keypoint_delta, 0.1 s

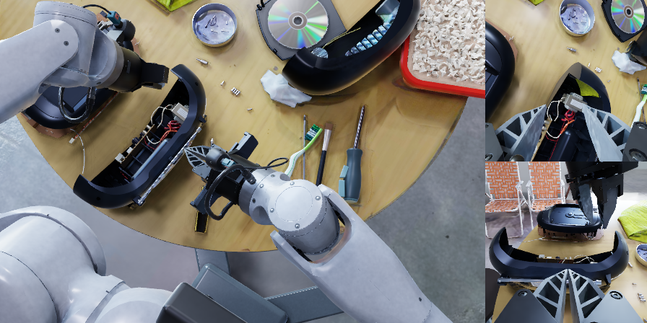R -86 923 221, -68 52 52, 60 0 80, 0. L -157 942 341, 29 95 14, 95 -27 -18, 41. Camera 1080, 0 98 22, 100 0 0

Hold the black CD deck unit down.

R469499514505512495505512495 L455495508493503514486493533
